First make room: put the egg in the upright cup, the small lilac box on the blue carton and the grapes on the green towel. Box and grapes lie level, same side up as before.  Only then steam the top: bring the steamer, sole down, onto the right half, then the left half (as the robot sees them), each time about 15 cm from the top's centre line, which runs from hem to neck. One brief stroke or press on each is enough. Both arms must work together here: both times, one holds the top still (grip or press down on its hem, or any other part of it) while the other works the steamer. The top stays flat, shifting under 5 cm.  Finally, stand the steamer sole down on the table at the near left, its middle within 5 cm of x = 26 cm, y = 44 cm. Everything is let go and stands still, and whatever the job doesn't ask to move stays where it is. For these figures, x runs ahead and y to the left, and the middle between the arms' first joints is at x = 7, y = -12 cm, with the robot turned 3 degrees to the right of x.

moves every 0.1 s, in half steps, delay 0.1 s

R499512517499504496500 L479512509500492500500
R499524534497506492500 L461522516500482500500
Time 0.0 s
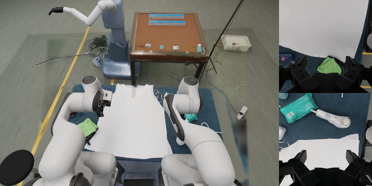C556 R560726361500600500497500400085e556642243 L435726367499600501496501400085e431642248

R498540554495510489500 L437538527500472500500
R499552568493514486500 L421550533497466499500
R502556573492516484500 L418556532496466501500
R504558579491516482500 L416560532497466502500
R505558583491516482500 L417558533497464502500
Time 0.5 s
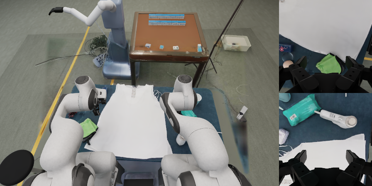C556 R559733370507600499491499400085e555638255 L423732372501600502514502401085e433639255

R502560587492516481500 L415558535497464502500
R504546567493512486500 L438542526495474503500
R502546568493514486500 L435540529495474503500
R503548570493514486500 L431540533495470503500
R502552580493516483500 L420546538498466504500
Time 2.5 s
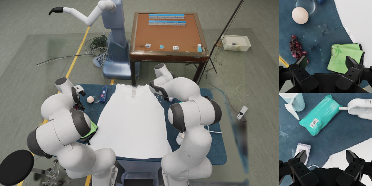C556 R557764413533593483462496408085e555646321 L376759391499600501574501433085e423636300

R499554575491516479500 L427552541499464498500
R499544560493512483500 L441544534499472498500
R500548565493514483500 L438548536499472498500
R501550567493514483500 L434550538498468497500
R502552575493516478500 L425554542499464498500
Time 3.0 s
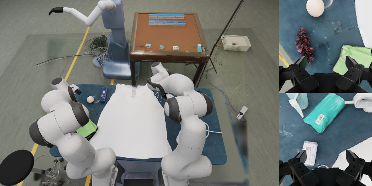C556 R557771423538590477455497411085e554656334 L365766397499600501585501447085e418640311

R500542562493512483500 L439546535499472498500
R499544560493512483500 L441546534499474498500
R500540555495512484500 L447544532499474498500
R501536552496510483500 L449540531499474498500
R503532548496510483500 L451538527499476498500
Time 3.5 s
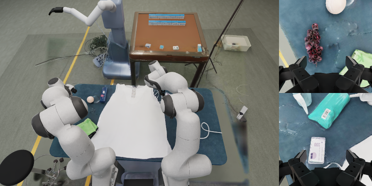C556 R556778433542587472449497414085e551668345 L355772401499600500592501461085e414645320

R502526539496508486500 L459534525499480498500
R501522535496508486500 L466530520501484497500
R503520529497506488500 L472526519501486497500
R502516525498506489500 L475522517499488498500
R503516522498504489500 L478522514499488498500
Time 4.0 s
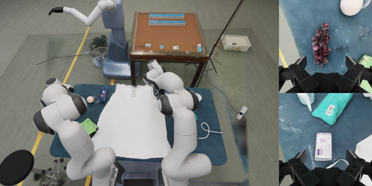C556 R556781438544585470446498416085e549676350 L350775404499600500595501468085e411648325

R502514521498504489500 L480520513499488498500
R502514518498504489500 L479522512499488498500
R501512516498504489500 L482520509498490497500
R502510511498504489500 L486518507499492496500
R503508508498504489500 L492514506499492496500
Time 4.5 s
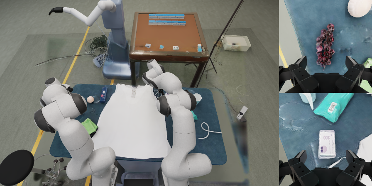C556 R556783440545584469445498417085e548681352 L346777406499600500596501472085e410650327

R503506505499502491500 L495512503498494497500
R504504502497502492500 L498510501
R503502501497502492500 L499510503
R504502499497502492500 L498510501
R503502501498502494500 L500510500
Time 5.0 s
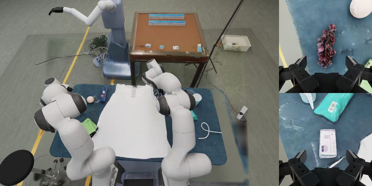C556 R556783441545583468444499417085e548683353 L346777406499600501596501473085e409651328

R503504501498502494500 L500510500
R503504501498502494500 L500510500
R502504499498502494500 L500510500
R503504498498502494500 L500510500
R503504498498502494500 L500510500
R503504498498502494500 L500506500
R503504498498502494500
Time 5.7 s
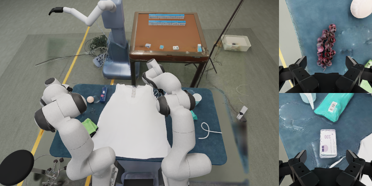C556 R556783441545584468444499417085e547683353 L346778406500600500597500475085e409652329

R503504498498502494500
R502504499498500494500
hold
hold
hold
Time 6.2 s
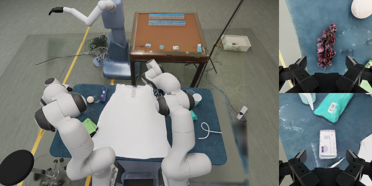C556 R556784441547582468444499417085e547684353 L345778406500600499597500475085e408652329

hold
hold
hold
hold
hold
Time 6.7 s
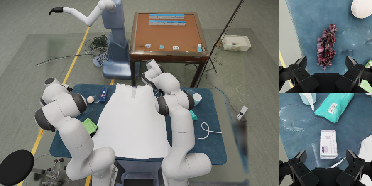C556 R556784441547582468444500417085e547684353 L345778406500600499597500475085e408652329

hold
R508516490 L503522501500504500500
R517530479 L504546502500506500500
R525546472 L504570502500508500500
R526552471 L502584506503510501500
R525550472 L499584510504510502500
R519538478 L498568511504510502500
R517530482 L497556509504508502500
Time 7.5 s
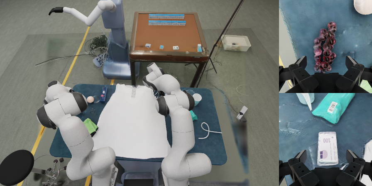C556 R560791437549580466444499417085e547685354 L347790405501600498596499473085e407656334

R513524484503498505500 L495542511506506501500
R513522487505498504500 L493536512506506501500
R511520488505498504500 L492532513506506501500
R508514487503498505500 L492526513506506501500
R508514487503498505500 L492526513506504501500
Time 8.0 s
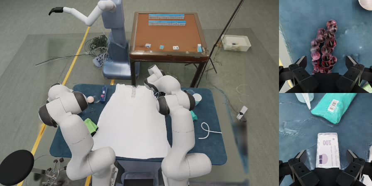C556 R562795436549580467444500417085e548685354 L347795405500600497596499472085e406659336

R508514487503498505500 L493526512506504501500
R509516489503498505500 L493528512506504501500
R508516487503498505500 L493530512506504501500
R507512488503500505500 L493524512506504501500
R506510491503500505500 L493518512504504499500
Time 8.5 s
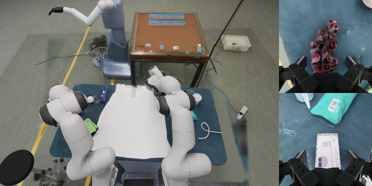C556 R564796435549580466444500417085e548685354 L347798405500600497596499472085e405661338

R503506493503500505500 L494514513506504498500
R501506494503498505500 L494510513507504500500
R501506494503498505500 L493510512506504501500
R501506494503498505500 L495510511506506501500
R501506494503498505500 L495510511506506501500
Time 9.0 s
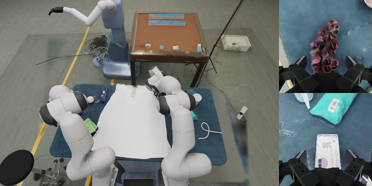C556 R564797435549580466444500417085e549685354 L347798406500600498596499472085e405661338

R501506494503498505500 L495510511506506501500
R502504492 L494510509504504499500
R502498492 L494510509504504499500
R500492493 L496510508
R497490495 L496508508
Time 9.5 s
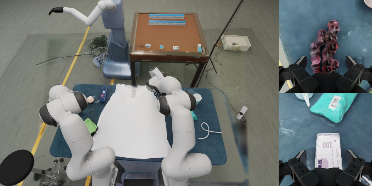C556 R565799435549581468445500417085e549685354 L347799406501600498596499471085e405661338

R495490496 L496508508
R495490496 L496508508
R495492496 L497508507
R495492496 L497508507
R497492495 L497508507
R497494495 L497506507
R497494495 L497506507
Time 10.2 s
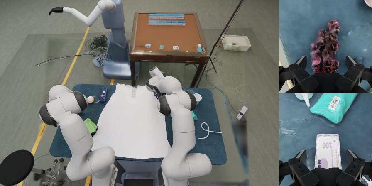C556 R564798434548581468445500417085e549684354 L347799406501600499596499471085e404662338

R498496497 L496506505
R498496497 L496506505
R498496497 L496504505
R498496497 L498504504
R496494498 L498504504
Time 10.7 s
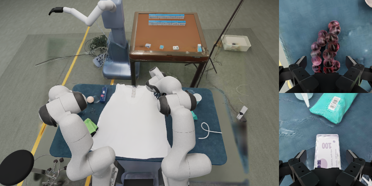C556 R564798434548581468445500417085e549684353 L346799406501600499596499471085e404662338

R496494498 L499502503
R497494499 L499502503
R498496497501500502460 L499502503501502502460
R498496497501500502460 L499502503501502502460
R498496497501502502460 L499502503501502502460
R499494498501502502460 L499502503501500502460
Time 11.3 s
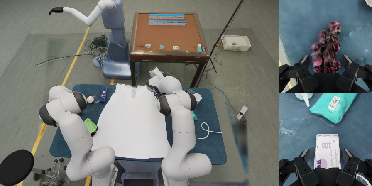C556 R564798434548582468445500416062e549683353 L346799407500600499596499470063e404662338

R499494498501502502460 L501502502500500500460
R498494497501502502460 L501504502500500500460
R498496497501502502460 L501504502500500500460
R498498497500500500460 L501504502500500500460
R496496498500500500460 L500504500
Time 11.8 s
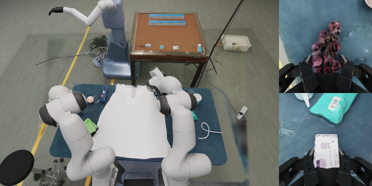C556 R564798434548582468445500417045e549683353 L346799407500600500596500470058e404662338

R496496498 L501504502
R496496498 L501504502
R496496498 L500504500
R496496498 L500504500
R496470498 L500494500
R498442497 L500484500
R492416498500486500490 L500470500
R485398495498472501490 L500456500
R485414491496470501490 L503456498
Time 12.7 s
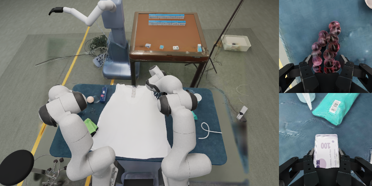C556 R563790436549582472449502414045e549678351 L346798408500600500595500470058e404661338

R462428486496464501490 L506442491
R443444487494456499490 L511432483
R447464489496462501490 L511438481
R433480494496462501490 L516438470
R427488495497462499490 L521442460
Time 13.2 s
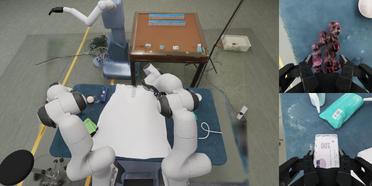C556 R553780435554582482468501405045e546669345 L345791410501600502596500470058e405658335

R423494500497460499490 L526444449
R415496501497460499490 L535450441494500502490
R410494502497458499490 L540456433494502502490
R411492503497458499490 L545462430494500502490
R412492505497458499490 L545470427494500502490
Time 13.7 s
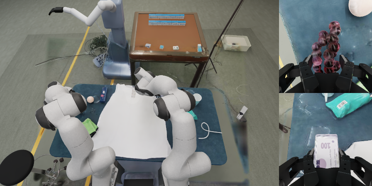C556 R538780435557582494488501401045e541667343 L349785405501600502595499470058e408653330

R412492505496458498490 L545474427
R415492506496460498490 L543478431
R413492507496460498490 L543480431
R413494507497460499490 L543482431
R415494508497460499490 L542482434
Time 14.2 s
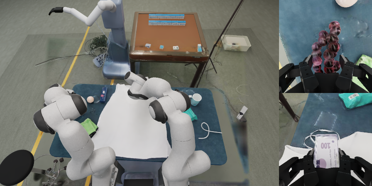C556 R518779435556582509515501401045e535666340 L356784396502600501595498469058e411648324

R413494510497460499490 L544482433
R413494510496460498490 L544480433
R413494510498460497490 L542480434
R411496511498460497490 L544480435
R409498515498458497490 L545480434
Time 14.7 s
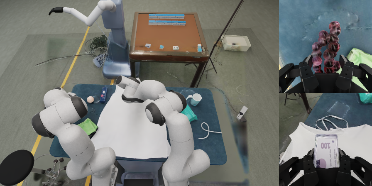C556 R500778435552582523538501408045e530666338 L362784388502600500595498469058e414644319

R409500515498460497490 L545482434
R408502517498460497490 L545482434
R405504519498460497490 L545482434
R404506522496460498490 L545482437
R402508526498462497490 L546482436
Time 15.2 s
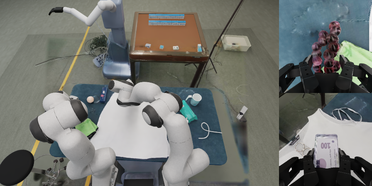C556 R483777434545582535560501420045e526667336 L367783380502600500595498469058e417641312

R402508529498462497490 L547484438
R400510530499462498490 L547484438
R398510531499462498490 L547486438
R397510529498460497490 L546486439
R398508531498462497490 L547488440
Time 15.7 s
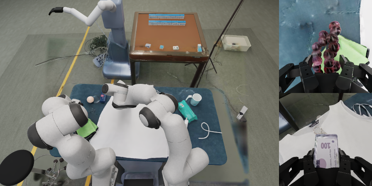C556 R465777434535582545577501437045e521670336 L374783372501600499595498469058e419638306

R396508531499462496490 L545492444
R396510531501462497490 L542496448
R397510532501462497490 L539500450
R396512531501462497490 L531506460
R397510532499460496490 L525512469
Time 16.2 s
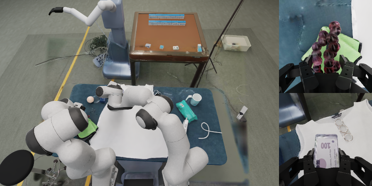C556 R447776435524582552590501457045e517674337 L379784366501600499595499470058e420637301

R397510532499462496490 L521516477
R395510533501462497490 L517516482
R392510533501462497490 L514518486
R394512532501462497490 L511520488
R394516532501462497490 L509520489
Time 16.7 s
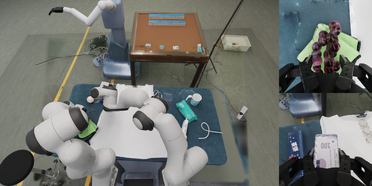C556 R428776435511582556598501480045e512681337 L380786364500600500595500469058e420637302

R392520533501462497490 L511518491
R398522534503464498490 L511516491
R424522533503474498490 L512512492
R443536533502472499490 L512512492
R456544531502470499490 L512514492
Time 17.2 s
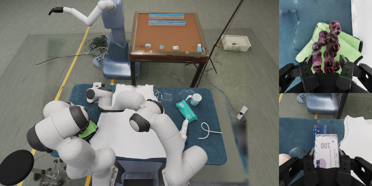C556 R412777435499582557600501500045e507690338 L380789364500600500595500470058e420638304

R468544531502472499490 L512512492
R481546529502482499490 L512512492
R491542530502490499490 L510512493
R495538529502494499490 L510510493
R497532528 L510510493
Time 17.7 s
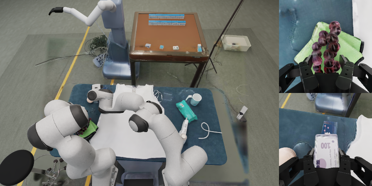C556 R408784436493582556599501511045e506696340 L380790364500600500596500471058e419638306

R499528527 L510508493
R499528527 L511510495
R499528527 L511510495
R500528526 L511512495
R499524524 L511510495
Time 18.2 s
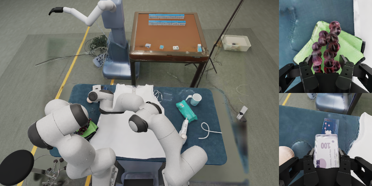C556 R408788436492583556599501512045e506699340 L379792363500600500596500471058e419639307

R499518524 L512508497
R499512524 L512504497
R500510526 L512502497
R499510524 L512502497
R499510524 L512502497
R499510524 L512502497
R499510524 L512502497
R499510524 L512502497
R499510524 L511502498
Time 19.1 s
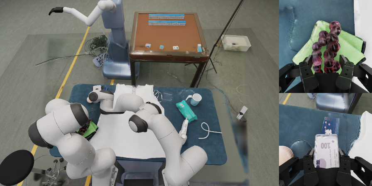C556 R408789436492583556599501512045e506700340 L380792363500600500596500471058e419639308

R500508522 L509502496
R499504520 L504500495
R501504516 L504500495
R502504513 L502500496
R502504511 L502500496
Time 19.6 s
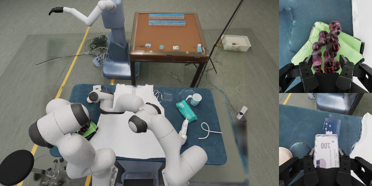C556 R408789438492582556599500514045e505702341 L381792363500600500595500470058e419639308

R504502509 L501500494
R504502509 L501500494
R504502509 L501500494
R504502509 L502500496
R506502508 L502500496
R506502508 L502500496
R506502508 L502500496
R506502508 L502500496
R506502508 L502500496
R506502508
R504502507
R504502507
R504502507
R504502507
R504502507502502499527 L499498498500500500527
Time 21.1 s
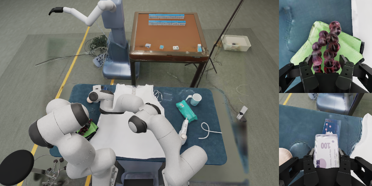C556 R408790438492582557599500514045e505703340 L381793363500600500595500470058e419639308

R504502507502502499527 L499498498500500500527
R504502507500502500527 L499498498500500500527
R503500508500502500520 L500498500500500500521
R500490507501502502511 L498496501500500500512
R497484507 L497496502
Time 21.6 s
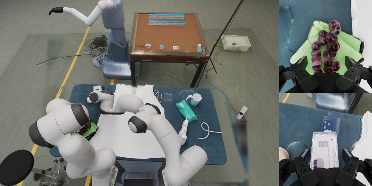C556 R409792438493582556599499513072e505704341 L381793363500600500595500470085e419639308

R497482507 L497496502
R497482507 L497496502
R497482507 L497496502
R497482507 L497496502
R498484504 L497496502
R498488501 L498496501
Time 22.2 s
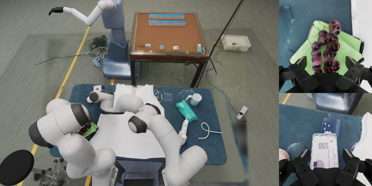C556 R408791439492582557599500513072e505704341 L381793362500600500595500470085e419639308

R499492498 L499496503
R501470497 L499470503
R499446496 L499446503
R512410492499500498513 L500410514
R525380483499500498513 L500380526
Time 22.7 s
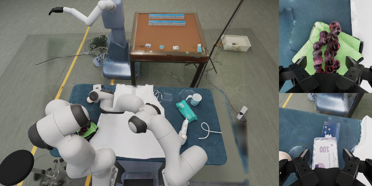C556 R408787441492581558599501513073e505702340 L381790363500600500595500469085e420638305

R555400466495500496510 L499400553500500500500
R587430450491500494500 L498432573
R610464437488498493500 L497470586
R599488439488498496500 L497498569494498502500
R603498435489498498500 L497514576491498501500
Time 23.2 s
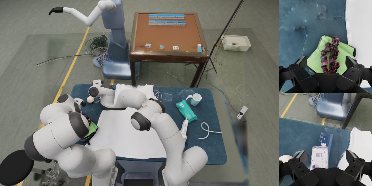C556 R415772440491580559599500516085e511687340 L381774375500600504594501467085e423636297

R605500431489496498500 L496520584491498501500
R613498428489494498500 L495522597493496500500
R597492436492496498500 L495520583493496500500
R601490436493496497500 L495522587492496498500
R603488435493494497500 L495522590492496498500
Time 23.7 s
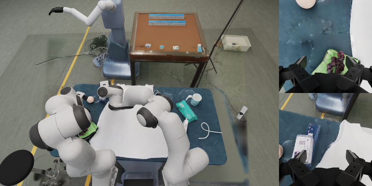C556 R427773435489583555598500519085e519675339 L380774388499600503594502466085e422638306

R610490430493492497500 L493520603493496497500
R595490437495494496500 L494520585494496499500
R600490437495494496500 L496522589494496499500
R600490434495492496500 L496524592492496498500
R607492430493490497500 L497522600493496497500
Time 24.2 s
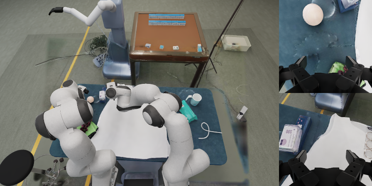C556 R442773429487585552597501523085e528665336 L379775403499600503594502465085e421642317

R594492438495492496500 L497522586493496497500
R600492437494492494500 L497524586494496499500
R603490435494490494500 L496526589494496499500
R610490430494488494500 L496524596494496499500
R592490439495492496500 L497524576493494497500
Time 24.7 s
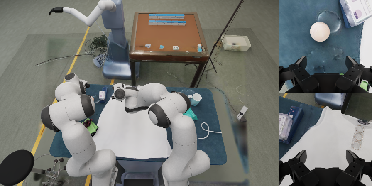C556 R456773423485586548596501528085e535658332 L379775418499600503593502464085e420647327

R595492437495492496500 L498524566493494497500
R596492434495490496500 L497524557493494497500
R605494431494488494500 L497522557494494499500
R589494439494492494500 L498520544496494498500
R592492437494492494500 L499520532496494498500
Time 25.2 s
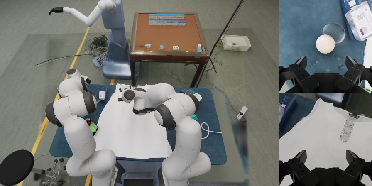C556 R470773418484587546594500533085e542652328 L378776428499600502593502464085e419652333

R593492434493492497500 L502520518495494496500
R600492427493490497500 L502520511495494496500
R583494433493494497500 L503518508495494496500
R581494434493494497500 L502518506496494498500
R572494435493494497500 L502518506496494498500
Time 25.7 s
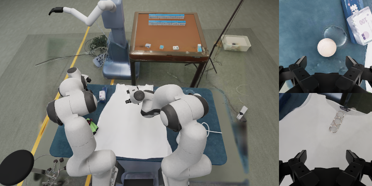C556 R482772413482588543593500538085e547648323 L378776430499600502593501464085e419653335

R569494438493494497500 L502518506496494498500
R566496440493494497500 L502518506496494498500
R557496445495496496500 L502518506496494498500
R550496448495496496500 L502518506496494498500
R542498451 L501516504496496498500
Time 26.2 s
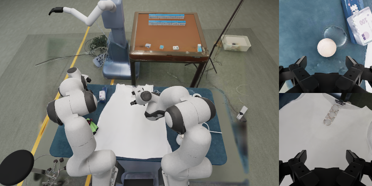C556 R493772409481589541591500541085e552645319 L378777430499600501594501465085e419654335

R536498452 L499512506
R535498455 L497506502
R534500456 L496500501
R533500459496498498500 L497498499
R530500459 L497496499
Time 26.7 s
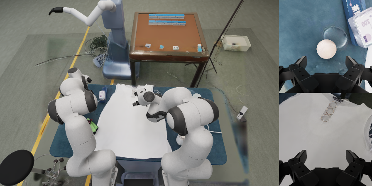C556 R496772407481590540591500542085e553643317 L379779430500600500594500465085e419655337

R525500462
R521500462
R516500466
R514500467
R514500467
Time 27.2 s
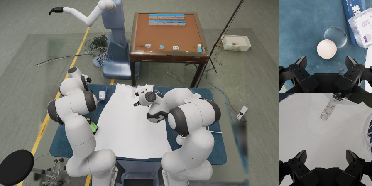C556 R498772406481590539590501543085e554643316 L378778430500600500594500466085e418655336

R514500467
R515502468
R515502468
R515502468
R515502468
R515502468
R515500471
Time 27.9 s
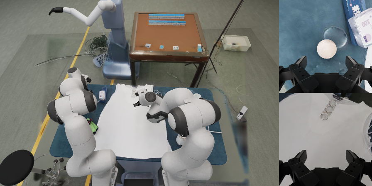C556 R498772405481590539590501543085e554642315 L378778430500600500594500466085e418655336

R512498478
R507498488
R503498493
hold
hold
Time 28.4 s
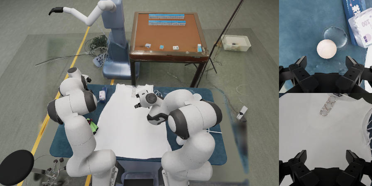C556 R500772402482591538590500543085e554641313 L378778430500600500594500466085e418656337

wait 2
L502522499
L503544501
L503564501
L502576503
L500576507
L498562508
